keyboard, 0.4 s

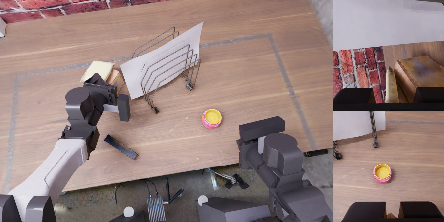R 201 635 116, -17 69 71, 97 0 24, 0. L -241 645 345, 17 38 91, -7 92 -38, 16. Camera 773, -2 94 33, 100 2 0

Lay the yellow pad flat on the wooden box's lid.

R> r2 e1 L> r9 s3 z21
